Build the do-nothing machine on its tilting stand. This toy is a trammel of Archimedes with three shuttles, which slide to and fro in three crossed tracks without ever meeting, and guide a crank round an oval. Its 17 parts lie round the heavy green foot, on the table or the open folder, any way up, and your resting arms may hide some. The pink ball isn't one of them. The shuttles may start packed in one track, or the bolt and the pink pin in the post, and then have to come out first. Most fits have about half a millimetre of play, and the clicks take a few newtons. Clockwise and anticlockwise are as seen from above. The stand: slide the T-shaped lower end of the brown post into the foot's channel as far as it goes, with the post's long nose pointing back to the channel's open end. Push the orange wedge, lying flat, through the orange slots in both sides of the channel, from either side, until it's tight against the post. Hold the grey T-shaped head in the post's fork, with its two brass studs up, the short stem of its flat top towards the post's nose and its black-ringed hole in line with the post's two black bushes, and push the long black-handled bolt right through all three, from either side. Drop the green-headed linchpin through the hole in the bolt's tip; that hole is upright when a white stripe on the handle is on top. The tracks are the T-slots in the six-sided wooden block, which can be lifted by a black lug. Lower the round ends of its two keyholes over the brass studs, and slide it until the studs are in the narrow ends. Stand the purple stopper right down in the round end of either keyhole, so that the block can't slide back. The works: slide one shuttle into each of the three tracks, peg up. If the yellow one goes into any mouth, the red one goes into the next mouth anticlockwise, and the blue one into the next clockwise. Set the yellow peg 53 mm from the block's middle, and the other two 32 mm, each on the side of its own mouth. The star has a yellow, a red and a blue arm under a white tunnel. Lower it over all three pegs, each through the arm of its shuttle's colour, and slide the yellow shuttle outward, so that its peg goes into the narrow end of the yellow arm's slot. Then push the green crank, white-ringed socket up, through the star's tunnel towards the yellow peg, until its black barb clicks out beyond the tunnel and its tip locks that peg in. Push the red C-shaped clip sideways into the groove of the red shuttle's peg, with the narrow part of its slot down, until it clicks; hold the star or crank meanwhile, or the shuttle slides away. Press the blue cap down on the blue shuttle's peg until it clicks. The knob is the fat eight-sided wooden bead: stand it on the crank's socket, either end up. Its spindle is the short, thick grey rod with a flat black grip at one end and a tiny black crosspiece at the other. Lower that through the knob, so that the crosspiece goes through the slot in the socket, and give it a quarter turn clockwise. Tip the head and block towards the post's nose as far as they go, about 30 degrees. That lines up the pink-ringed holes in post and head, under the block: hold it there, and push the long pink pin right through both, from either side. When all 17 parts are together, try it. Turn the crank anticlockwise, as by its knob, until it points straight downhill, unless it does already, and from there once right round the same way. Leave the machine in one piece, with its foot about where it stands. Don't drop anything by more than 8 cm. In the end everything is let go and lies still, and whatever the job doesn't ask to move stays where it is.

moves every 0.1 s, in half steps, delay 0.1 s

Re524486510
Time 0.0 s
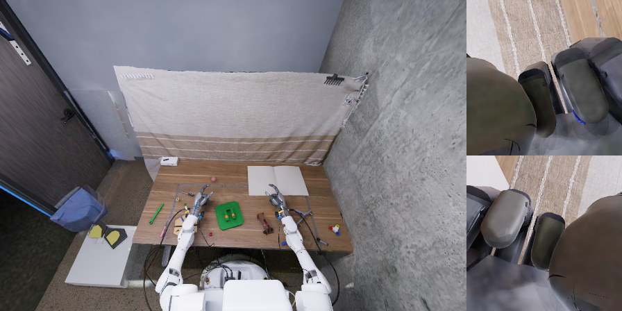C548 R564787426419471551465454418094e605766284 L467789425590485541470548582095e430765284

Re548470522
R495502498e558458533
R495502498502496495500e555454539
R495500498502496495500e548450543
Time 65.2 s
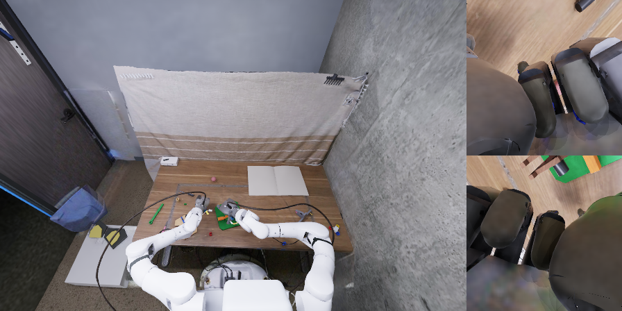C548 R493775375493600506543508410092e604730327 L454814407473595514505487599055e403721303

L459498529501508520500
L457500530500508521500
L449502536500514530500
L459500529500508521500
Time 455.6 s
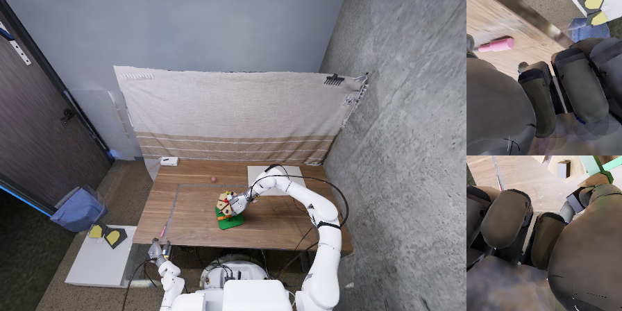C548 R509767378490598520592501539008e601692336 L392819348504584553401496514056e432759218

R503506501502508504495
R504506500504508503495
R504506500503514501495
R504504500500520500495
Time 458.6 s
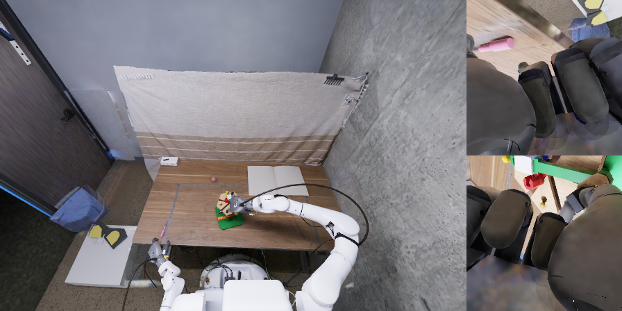C548 R510768379506597523589506455008e622702324 L392819348504584553401496514056e432759218

R500502496499534503495
R497502495499536503495
R494502492499536503495e482538509
R491502491499534503495e474540514
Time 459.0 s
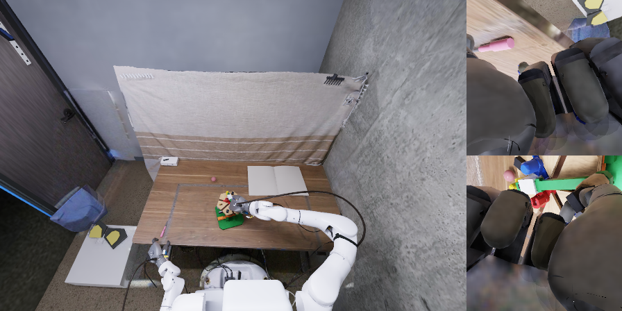C548 R511768379511597521574507433008e620706324 L392819348504584553401496514056e432759218

R488502490499532503495
R488502490499532503495
R488502490497534504495
R485502490497534504495
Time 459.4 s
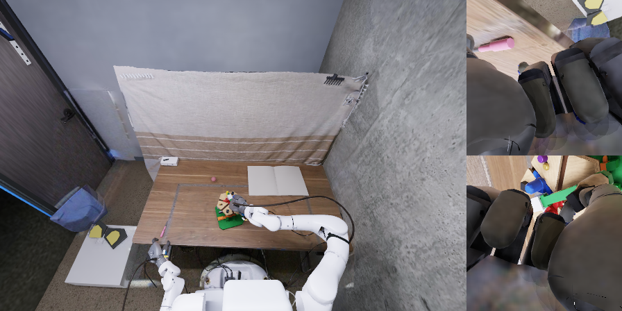C548 R511768380515597518554507416008e614712328 L392819348504584553401496514056e432759218

R485502490499532503495
R484504491499530503495
R485502492497526504495
R486502491497524504495e445474529
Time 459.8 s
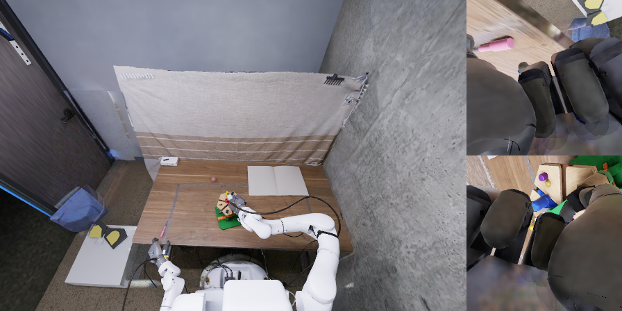C548 R511768379517597514533508406008e604714333 L392819348504584553401496514056e432759218

R490502494498514501495e466470521
R492500498
R496500500
hold
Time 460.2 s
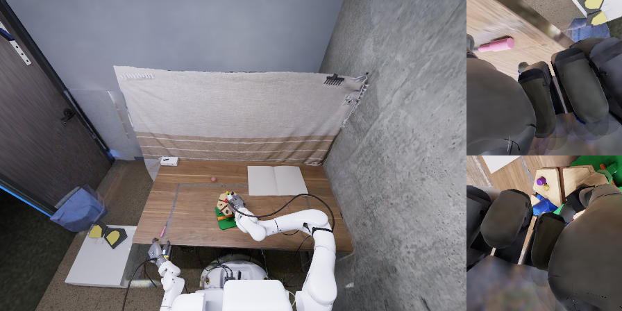C548 R510768379518598512527507404008e599711335 L392819348504584553401496514056e432759218

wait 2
R497500499500498500519
R497500499500498500519
R500500500500500500513
hold
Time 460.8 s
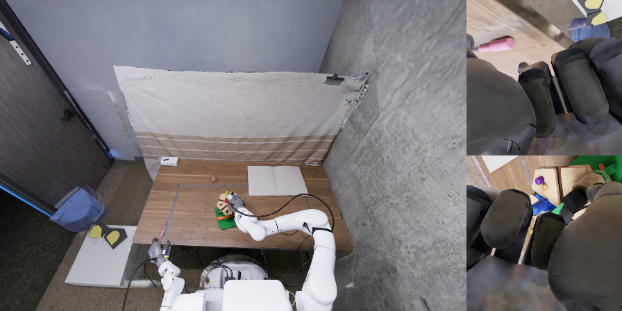C548 R510768378518598512527507404022e599711335 L392819348504584553401496514056e432759218

hold
hold
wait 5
L486506516500498500472
L470512534500498500472
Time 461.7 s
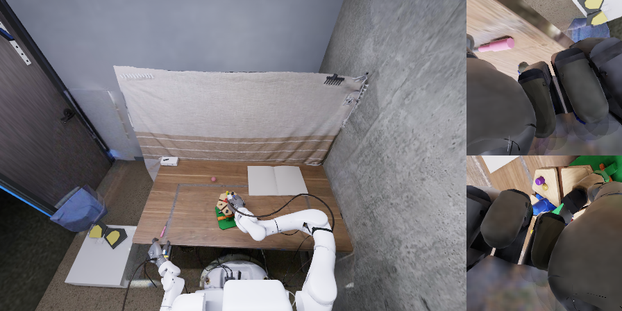C548 R510768378518598512527507404022e599711335 L392819348504584553401496514041e432760220

L464516544501498502490
L465510541
L478508530
L488512524
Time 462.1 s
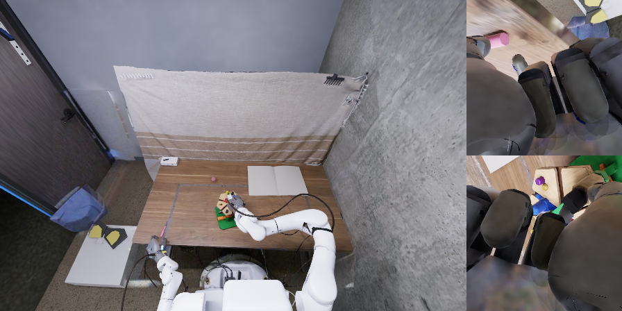C548 R510768379518598512527507404022e599711335 L386822355503584554401495513028e431763226

L492516523
L494516519
L496508514
L498508510
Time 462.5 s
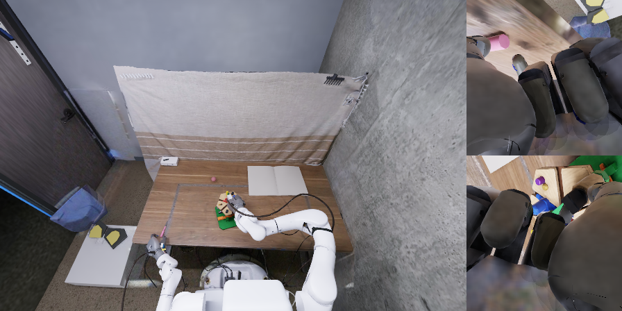C548 R510768379518598512527507404022e599711335 L384825358503584554401495512028e430764230

L501510511
L503514510
L502510508
L502508508
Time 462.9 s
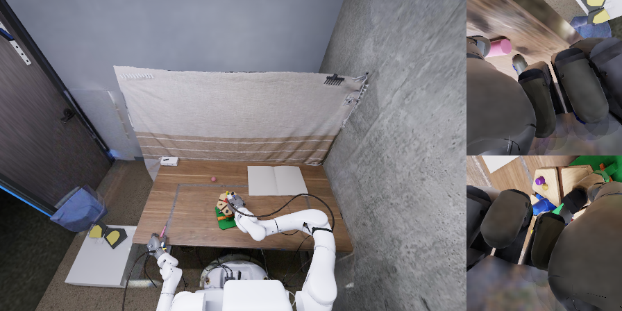C548 R510768379518598512527507404022e599711335 L384827359503584554401495513028e430765232

L502508508
L501506506
L502504504
hold
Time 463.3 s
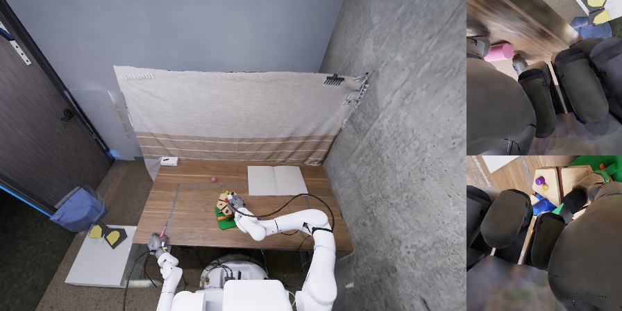C548 R510768379518598512527507404022e599711335 L384828360503584554401495513028e430765233

hold
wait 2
L500500500500500500470
L500500500500500500470
L500500500500500500491
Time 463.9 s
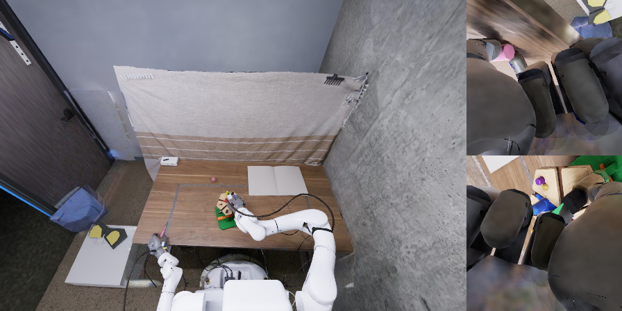C548 R510768379518598512527507404022e599711335 L385828360503584554401495513011e430765233

L500500500500500500491
L500500500500500500491
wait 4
R498478496 L500476500
R496456493501498502500 L503454501
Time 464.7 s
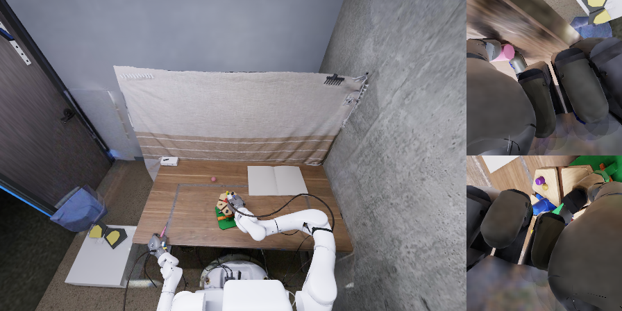C548 R510768378518598511526506404022e601710335 L385827360503585553401496513011e429765233

R512444496499494507540 L509444509495506496491
R535448497495490512540e576454473 L517452511494512492491
R562464501492488520540e622470440 L531462520491518487491
R575470505494486526535 L544474522486522482491
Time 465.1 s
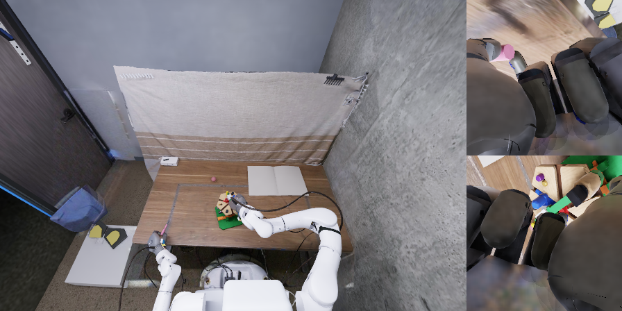C548 R513760375509599507535504406071e612705329 L390820362513587548402504520011e424761233

R578488506489488531523 L548474526483526482491
R573500504487492532508 L547472529483528482491
R564508505487494532500 L546470532482528480491
R558514503486496533500 L546470532484526479491
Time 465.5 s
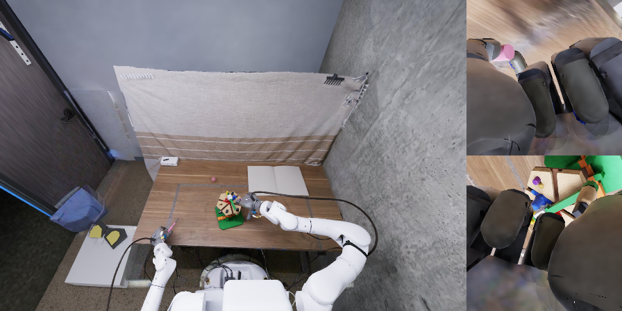C548 R523759373485599498544504410092e633704311 L402817367535588532410523537011e414755238

R550520505486500533500 L544472531485526481491
R545524503486502533500 L546476530483526482491
R533530498487502534500 L545476533483526482491
R530536497485504535500 L547476534485528481491
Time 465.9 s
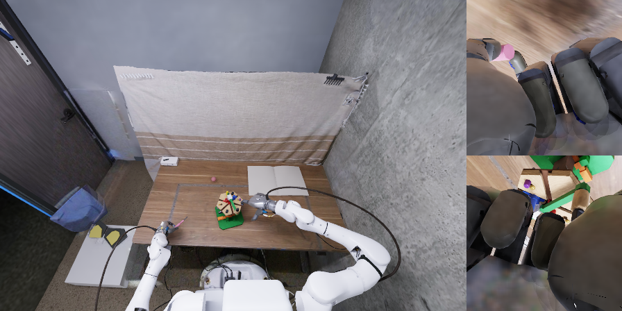C548 R529761373461592489544508411092e641704297 L412813372553584513423542548011e405748248

R524542494484506534500 L548480531484528479491
R518544495484508534500 L546480532482526480491
R509548491487512534500 L547480534482526480491
R506550490487514534500 L548480535484526479491
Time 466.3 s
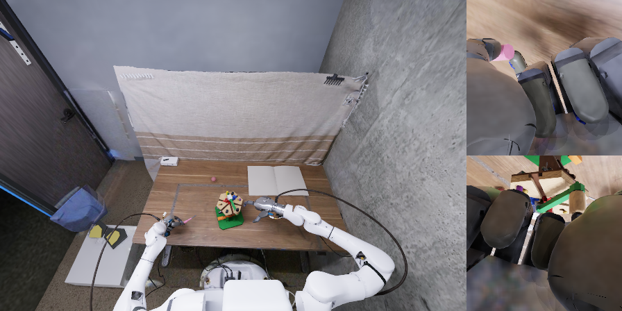C548 R531767373439578484538511408092e643708291 L424810377567574491441559555011e401743262

R500554484486514533500 L549482533484526479491
R498554488486516533500 L549482533482526480491
R489556483487518534500 L550480534482528480491
R484558483487518532500e491552496 L551480536484526479491
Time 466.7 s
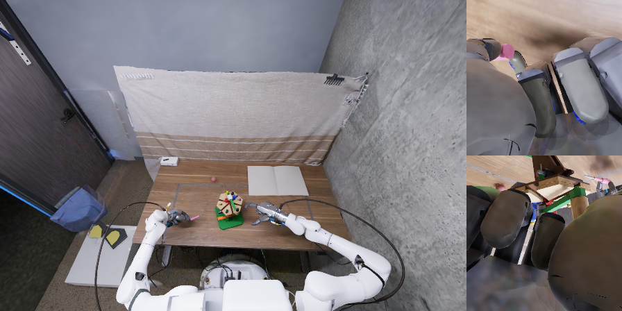C548 R530774372420559488524512404092e643714289 L434807381573560468463574556011e402741279

R478562480488520529500e487558498 L551482536484524479491
R476560481489522531500 L551482532485524481491
R470566478488524529500 L546484530491516487491
R466566479490526528500 L541486526494510492491
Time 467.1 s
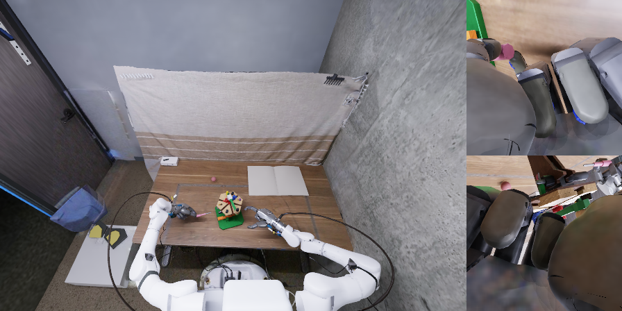C548 R526784371409541500505510401092e639724289 L444804387574547452482583552011e408740295

R461562478491522525500 L535490515495506496491e505482531
R464556479492518518500 L531492511e497480515
R469544485494514514500 L519496506
R478528489496510509500 L513498502
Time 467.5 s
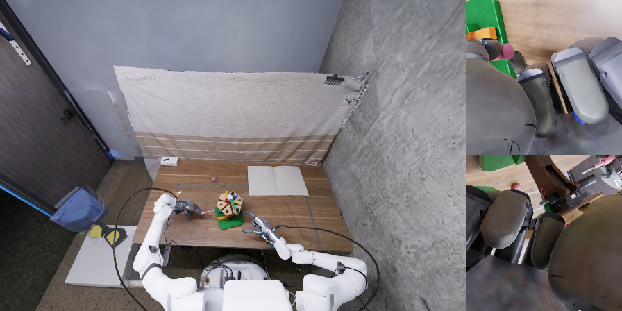C548 R521793369405528512489506401092e634735290 L451803389574544449485585551011e410738301

R482524492497508506500 L514496504
R484520495498508505500e483534489 L515496503
R483520493498506505500e484536486 L516496505e495490503
R487516493498506505500 L514498504e492486502
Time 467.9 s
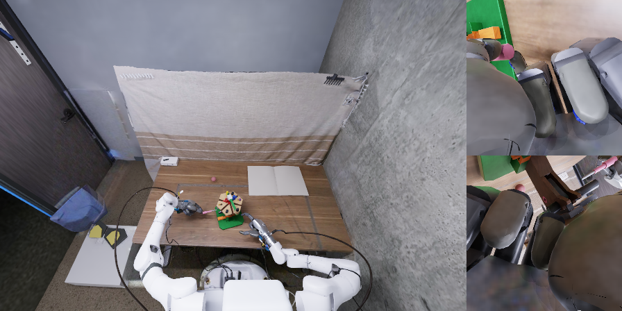C548 R518797368404524516484505401092e631741290 L454802390574544449485585551011e410737301

R488516495498506505500 L505498502
R487514498498506505500 L505498502
R488512499498506505500 L508496502
R492508498 L507498501
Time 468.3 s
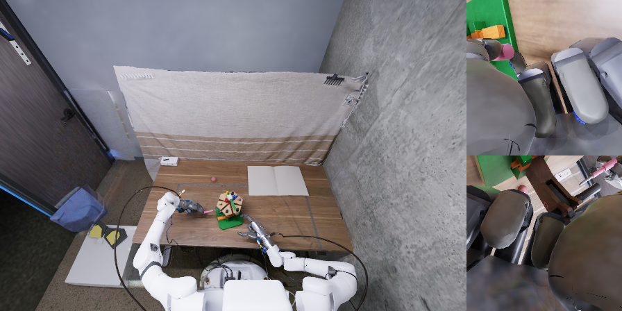C548 R516799368404521520480503402092e629745289 L455802390574544449484585551011e410736302

R495504498e494514485 L504498500
Re499510485
hold
hold
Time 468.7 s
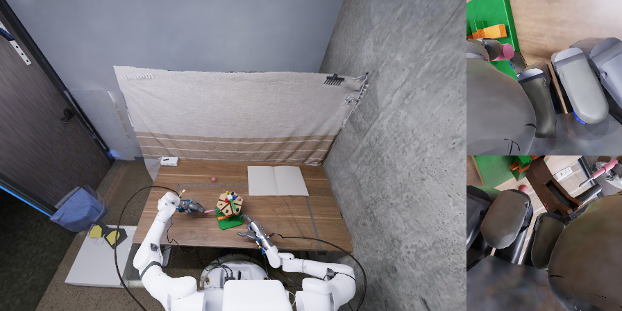C548 R515800368404521521479503402092e628747287 L455802391574544449485585551011e410736302

hold
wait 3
L516502505501498502491
L532502508
L539500509500498500491
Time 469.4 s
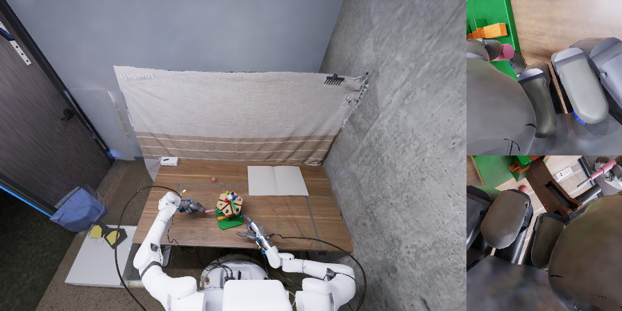C548 R515800368404521521479503402092e628748287 L458802391574545450483584551011e410736303

L533500507
L522500507
L517500507501500502491
L514500506
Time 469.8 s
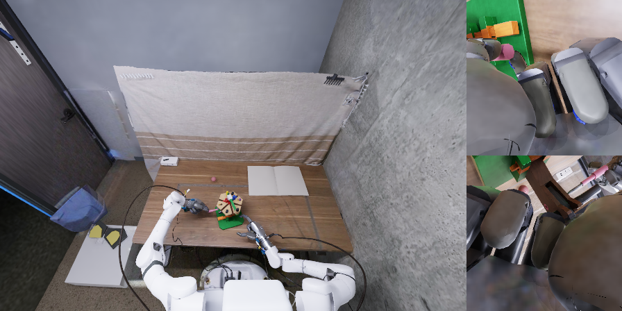C548 R515800368404521521479503402092e628748287 L463802392574545450483585550011e412737304

L517498507e499492507
L512498505e498490505
L506500503
L506500503
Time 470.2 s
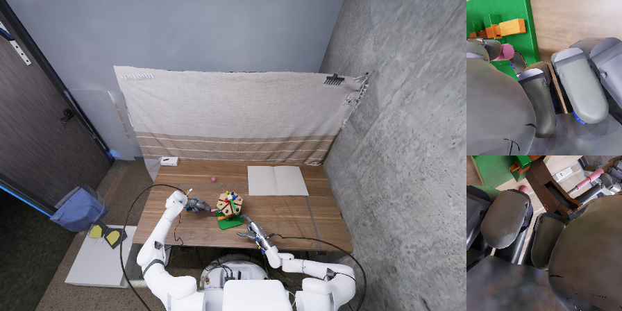C548 R515800368404521521479503402092e628748287 L466802393574545450483584551011e412737305

L512500505
L511498503
L504500503
hold
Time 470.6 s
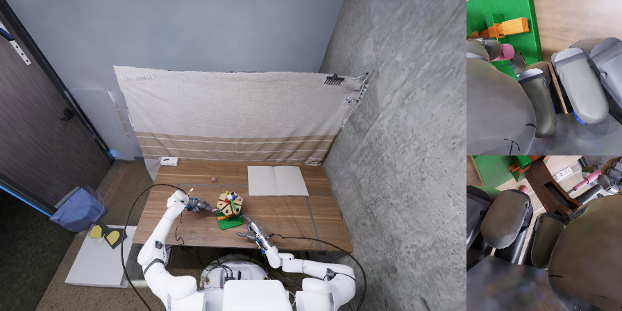C548 R515800368404521521479503402092e628748287 L468802394574545450483585551011e413737306

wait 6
L504500503
L506498503
L508498502
L508500502
L510500502
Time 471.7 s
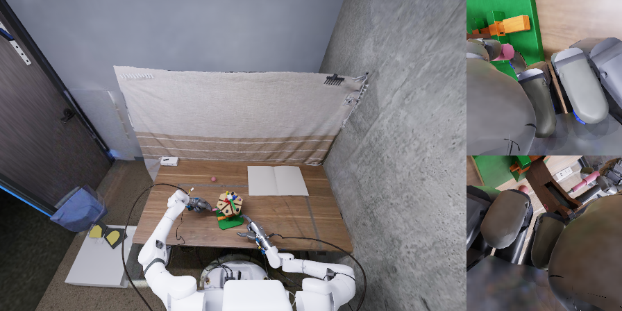C548 R515800368404521521479503402092e628748287 L469802394574545451482584551011e413737306

L512500501
L507500501
L504498500
hold
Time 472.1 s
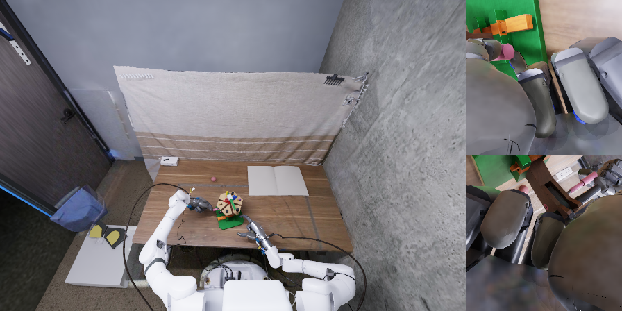C548 R515800368404521521479503402092e628747287 L470802395574545451482584551011e414737307

hold
R514478506502492492460
R529456512504482486460
R544432527508478480474
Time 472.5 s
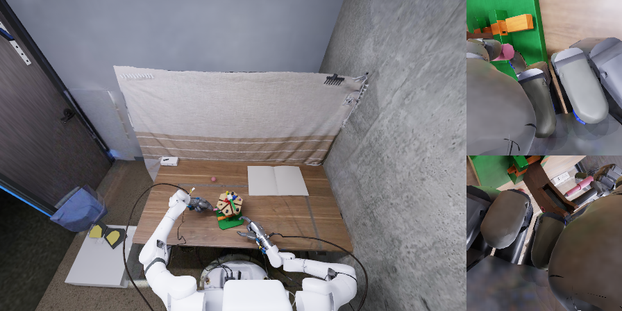C548 R516797367404525514486503401051e631743288 L470802395574545451482584551011e414737307

R547424534510476476494
R541420535512474476500
R535424536511474474500
R528428535511472474500
